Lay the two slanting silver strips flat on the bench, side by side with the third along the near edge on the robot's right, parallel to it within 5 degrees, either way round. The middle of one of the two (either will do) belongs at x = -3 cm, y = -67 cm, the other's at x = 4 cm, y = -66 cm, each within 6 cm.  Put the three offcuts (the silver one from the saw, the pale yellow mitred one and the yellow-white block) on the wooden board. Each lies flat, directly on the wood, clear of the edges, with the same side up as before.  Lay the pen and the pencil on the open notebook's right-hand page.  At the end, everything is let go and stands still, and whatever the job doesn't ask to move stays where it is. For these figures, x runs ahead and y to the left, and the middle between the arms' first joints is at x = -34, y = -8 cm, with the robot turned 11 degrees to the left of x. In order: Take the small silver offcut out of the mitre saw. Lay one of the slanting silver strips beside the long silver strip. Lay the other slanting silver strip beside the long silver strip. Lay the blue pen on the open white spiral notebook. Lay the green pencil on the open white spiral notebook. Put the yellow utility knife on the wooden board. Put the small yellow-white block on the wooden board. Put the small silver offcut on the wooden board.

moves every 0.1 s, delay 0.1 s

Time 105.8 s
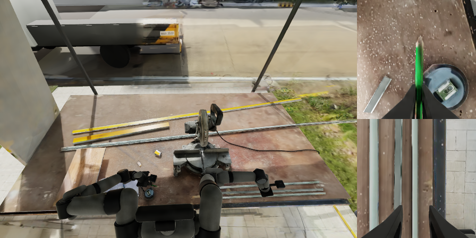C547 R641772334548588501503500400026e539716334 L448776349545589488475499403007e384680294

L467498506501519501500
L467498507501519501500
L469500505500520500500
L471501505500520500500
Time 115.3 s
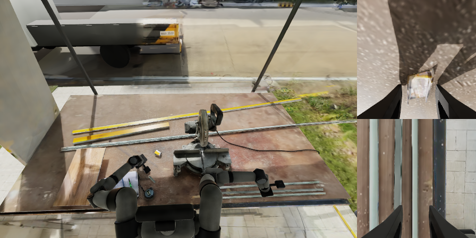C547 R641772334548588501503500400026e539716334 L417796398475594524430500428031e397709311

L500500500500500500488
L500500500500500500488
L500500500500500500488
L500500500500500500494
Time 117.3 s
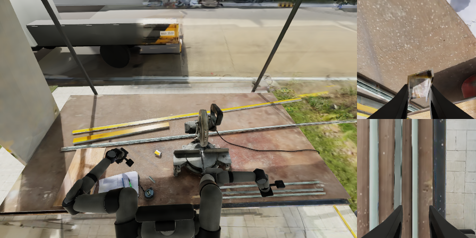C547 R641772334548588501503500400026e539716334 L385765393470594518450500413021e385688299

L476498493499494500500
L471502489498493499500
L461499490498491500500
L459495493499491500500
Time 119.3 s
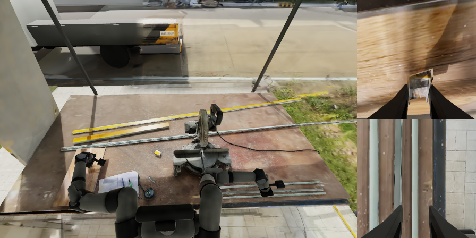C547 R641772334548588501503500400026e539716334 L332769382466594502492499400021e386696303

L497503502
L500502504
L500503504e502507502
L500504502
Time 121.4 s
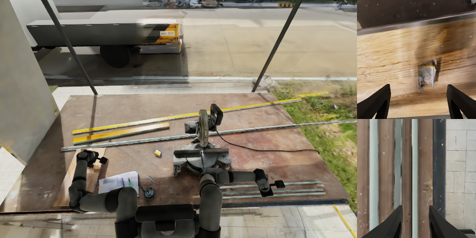C547 R641772334548588501503500400026e539716334 L337764386467594504490501401057e386696302

L533499503498503498500
L525506500497503498500e499506495
L522504501498502499500e499508497
L527502505499502499500
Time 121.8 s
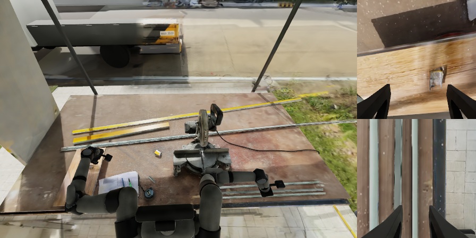C547 R641772334548588501503500400026e539716334 L347761388469595504486500401057e384693300

L537501509500504498500
L526503505500503498500
L527504505499503497500
L531505505498502497500
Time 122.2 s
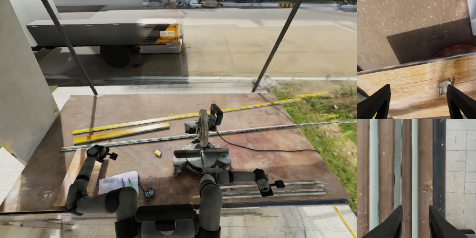C547 R641772334548588501503500400026e539716334 L358760391470595506482500402057e384695300

L541506509499504497500
L529503508500503498500
L526501508500502498500
L530501508500503498500
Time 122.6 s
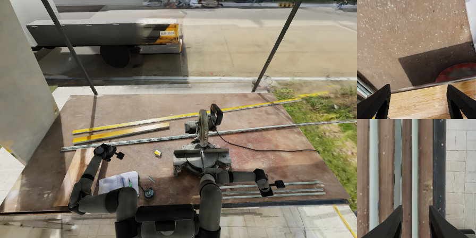C547 R641772334548588501503500400026e539716334 L369762394474596506478500403057e386697301

L540502511500505498500
L528503507499503499500
L526502507499502499500
L530502509500503499500e507500510
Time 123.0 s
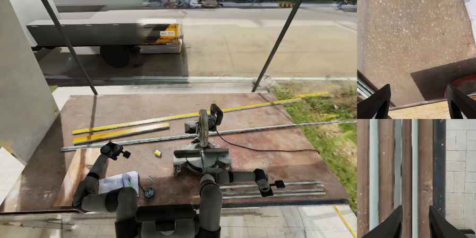C547 R641772334548588501503500400026e539716334 L380763397476597506473499404057e388699304

L539502511500504498500e509500512
L527500509501503498500
L525498510501502498500
L530501509500503499500
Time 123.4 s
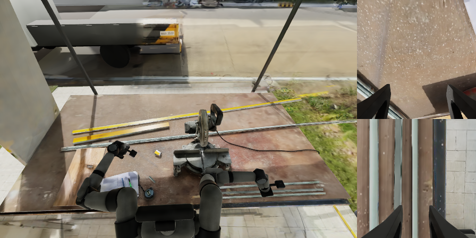C547 R641772334548588501503500400026e539716334 L392764401479598506469500405057e390700308

L540504510499504498500
L527504506499503498500e508497511
L525501508500502498500e508495511
L527499511501502499500
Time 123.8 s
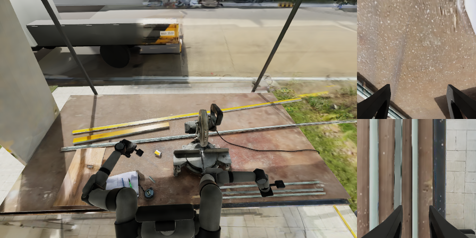C547 R641772334548588501503500400026e539716334 L404766403482598505464498407057e394702312

L536500512500503498500
L529503506499503498500
L525504506499502499500
L527504508499502499500e514496514
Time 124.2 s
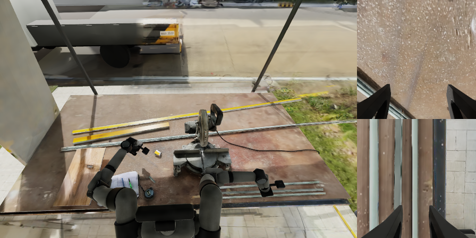C547 R641772334548588501503500400026e539716334 L415766407485599507461500408057e398703317

L538504510499504498500e518495517
L529500509501503498500
L526499510501502498500
L529504509500503498500
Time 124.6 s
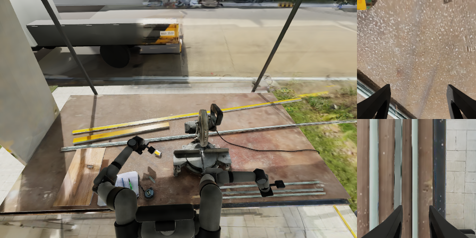C547 R641772334548588501503500400026e539716334 L426767411487599506457499410057e403703322

L539507509499504498500
L530504506499504499500e516494513
L527504506499504499500e517492513
L529503511500503498500
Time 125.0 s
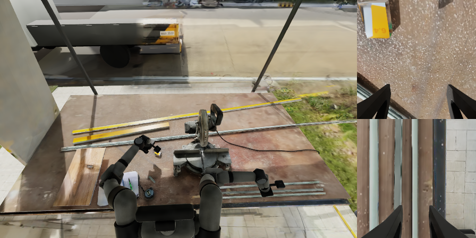C547 R641772334548588501503500400026e539716334 L437770413488599504453498412057e410703327

L536505512500504497500
L531504508501504498500
L519508507
L511514507500501499500e516499508
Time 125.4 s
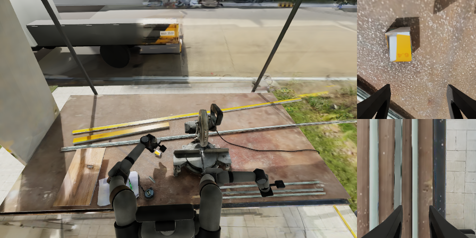C547 R641772334548588501503500400026e539716334 L448772417491599505450499414057e418704331

L510517505e516499507
L512512504
L513508504
L509508503501502500500
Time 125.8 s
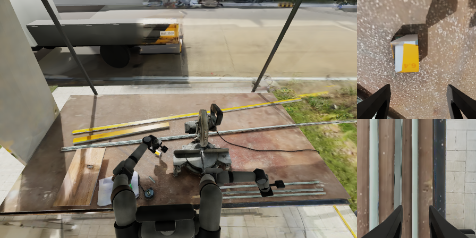C547 R641772334548588501503500400026e539716334 L451778419492600504450499414057e423704334

L505506502
L503506502
L502507502
L501508501
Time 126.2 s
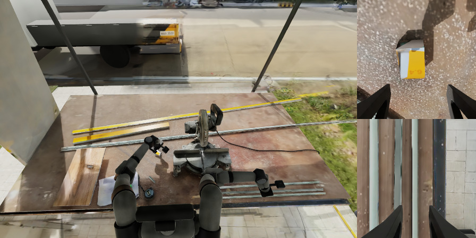C547 R641772334548588501503500400026e539716334 L452780420491599505448499414057e425705335

L501509500
L501507500
L501504500
L502502500e502497501
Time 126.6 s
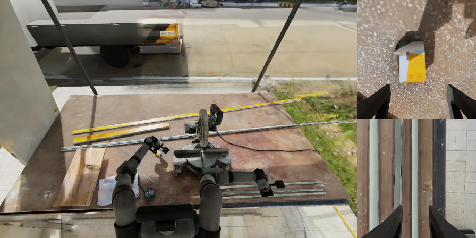C547 R641772334548588501503500400026e539716334 L452782420491599504448499414057e426705335

L502501500
hold
L502499501
hold
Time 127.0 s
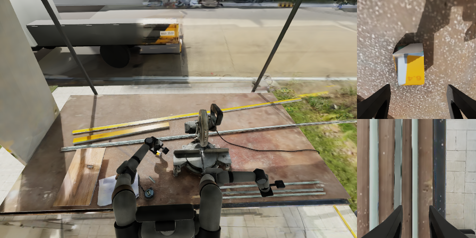C547 R641772334548588501503500400026e539716334 L452783419491600504448499414057e427705335

L501499501
hold
hold
L500502499
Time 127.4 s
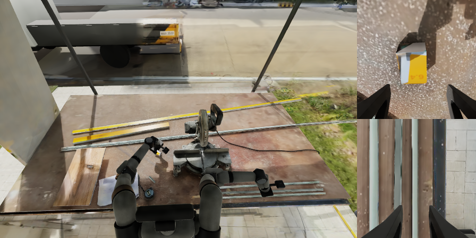C547 R641772334548588501503500400026e539716334 L452783420492600505448500415057e427705335

hold
hold
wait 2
L501510501
L501518502
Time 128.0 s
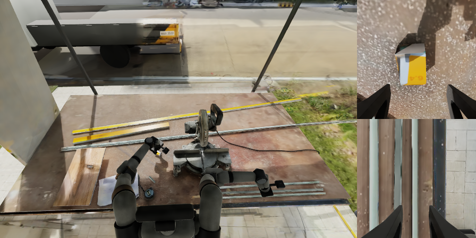C547 R641772334548588501503500400026e539716334 L452784420491600505448500414057e427705335

L502518501
L503516500
L502513501
L501510501
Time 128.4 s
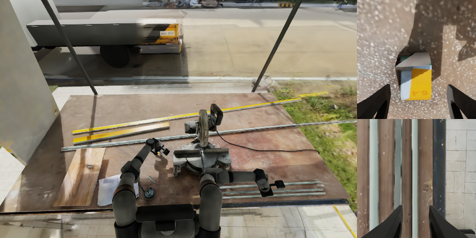C547 R641772334548588501503500400026e539716334 L453790421491599505448500414057e432706337

L501509500
L501506499
L500507499
L499508500
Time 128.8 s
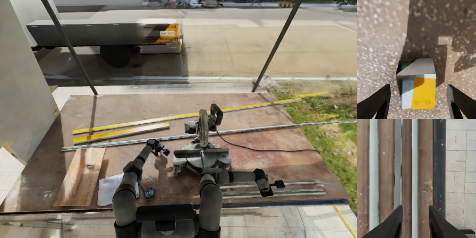C547 R641772334548588501503500400026e539716334 L453792421491599505448500414057e436706338

L500509499
L501508498
L500505498
L499502499
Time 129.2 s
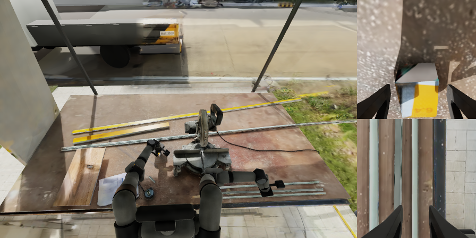C547 R641772334548588501503500400026e539716334 L453795421491599505448500414057e438706338

L499501499
L499502499
L498502499
L499501499
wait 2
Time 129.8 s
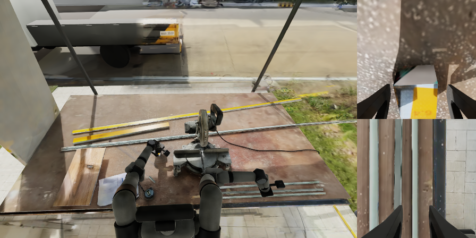C547 R641772334548588501503500400026e539716334 L453795421491600505448500414057e438707338

hold
L500500500500500500494
L500500500500500500494
L499500500500500500488
L500500500500500500488
L499500500500500500488
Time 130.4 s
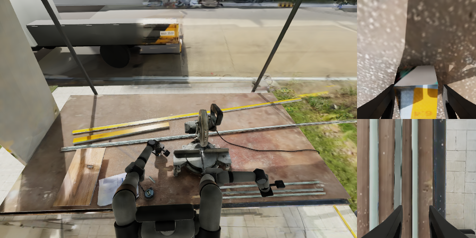C547 R641772334548588501503500400026e539716334 L453795421492600505448500414044e438707338

L499500500500500500488
L499500500500500500488
L499500500500500500488
L500500500500500500494
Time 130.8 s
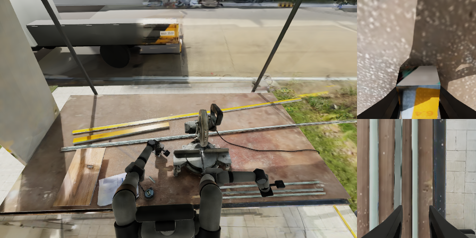C547 R641772334548588501503500400026e539716334 L453795421492600505448500414035e438707338

L500500500500500500494
L498476500500500500494
L497452499500500500504
L477439500501495501500
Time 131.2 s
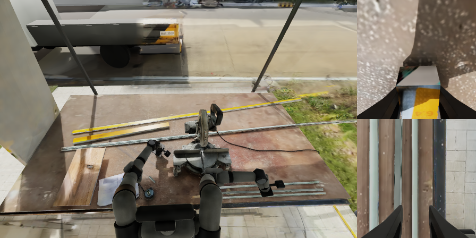C547 R641772334548588501503500400026e539716334 L456792418494600503447499415034e433705337

L460440499502489502500
L454465489500488503500
L457484485500489502500
L463489484499489501500
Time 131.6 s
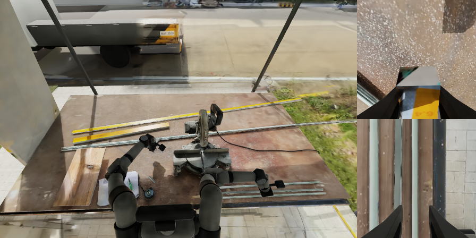C547 R641772334548588501503500400026e539716334 L444772416493600505457501410034e416696332

L474490490500492501500
L474492490500492501500
L471492487500490500500
L464491486500489501500
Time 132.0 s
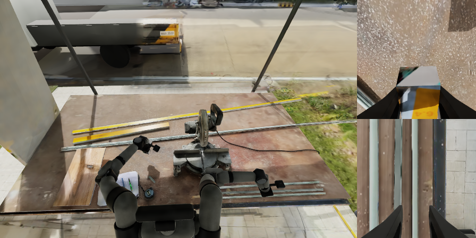C547 R641772334548588501503500400026e539716334 L434768410493600503468500405034e407693326

L470494490500491502500
L474495490500492501500
L473494488500491500500
L466494487500488500500
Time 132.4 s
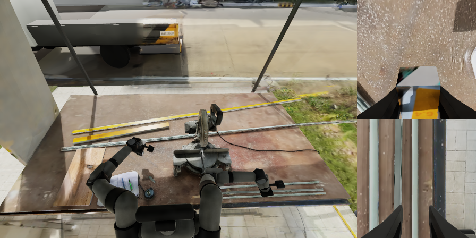C547 R641772334548588501503500400026e539716334 L423766405492600501479499402034e400690321

L470497490500490501500
L474497490501492501500
L473498487501490500500
L465498484500488500500
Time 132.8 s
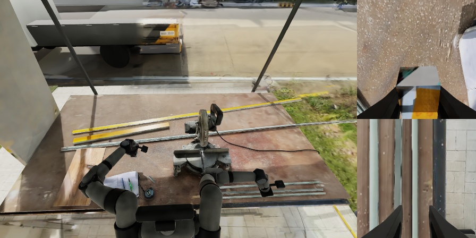C547 R641772334548588501503500400026e539716334 L412764400491600501492500400034e395686315

L471499488500491501500
L474498489500491500500
L473497489500490499500
L465497486500488500500e488497484
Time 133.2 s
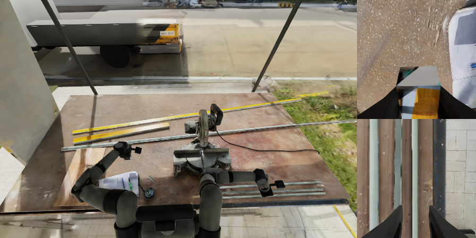C547 R641772334548588501503500400026e539716334 L401763394492600499504499400034e391683310

L471496491501490501500e491499487
L474498489500491501500
L473499486500490500500
L465497486501488500500
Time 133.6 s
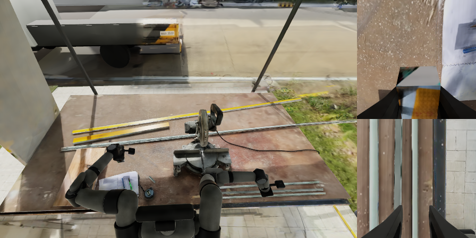C547 R641772334548588501503500400026e539716334 L390763389492600497517499402034e388682305

L471495491501491501500
L473496491501491501500
L469497489500489500500
L460496485500487501500
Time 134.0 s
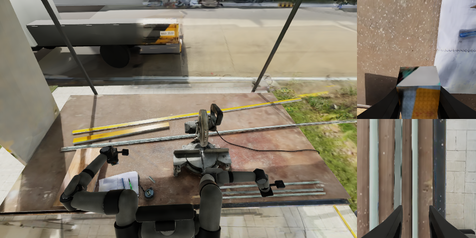C547 R641772334548588501503500400026e539716334 L380762384492600497529499404034e386679301

L469496490501490501500
L472497490501490501500
L469497488501489500500
L461497485500487501500e494500490
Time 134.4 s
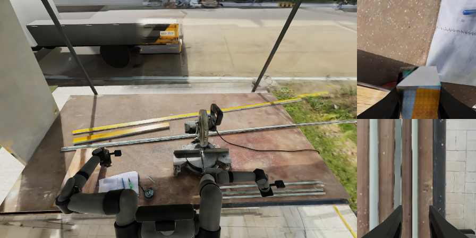C547 R641772334548588501503500400026e539716334 L369761379493600496541499409034e385677298

L468497489500490501500e495501493
L473501487499491500500
L471503483499489500500
L464502482499488500500
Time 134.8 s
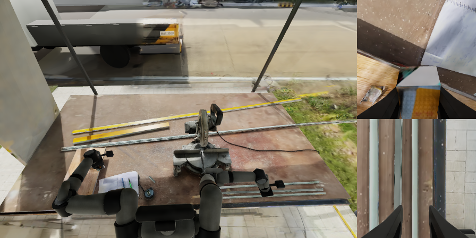C547 R641772334548588501503500400026e539716334 L358760374493600495553500415034e383676295

L471497490501491501500
L473498491501491501500
L472502489501490500500
L465504485500488500500
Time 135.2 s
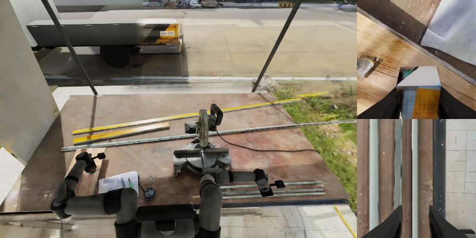C547 R641772334548588501503500400026e539716334 L346760368493600494564500423034e383676294

L476504490500492500500
L485510494500494500500
L491516498501496499500
L491520497500497499500
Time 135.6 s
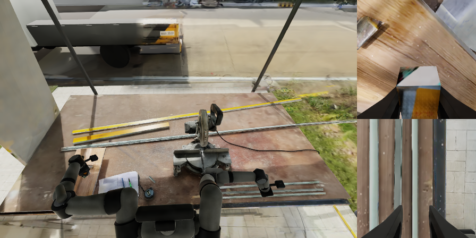C547 R641772334548588501503500400026e539716334 L336762363493600493572500431034e383678294

L492517497500497500500
L494512500e499514501
L494509500501498500500e499512500
L496509497
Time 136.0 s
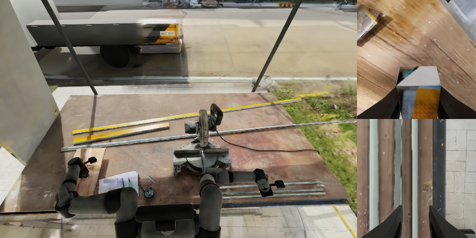C547 R641772334548588501503500400026e539716334 L333767362494600494575501433034e383683296

L499509497
L500508500
L500508502
L499508501
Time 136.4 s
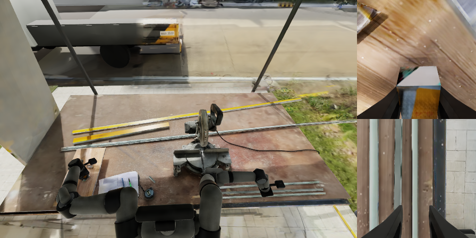C547 R641772334548588501503500400026e539716334 L333771361494600493575500434034e383685296

L499506501
L499502502
L499500503
L498499502
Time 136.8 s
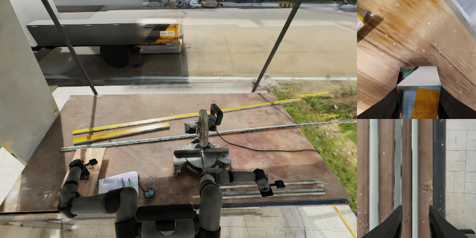C547 R641772334548588501503500400026e539716334 L333772361495600493575499434034e383686296

L498499502
L498499502
hold
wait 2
L500500501500500500540
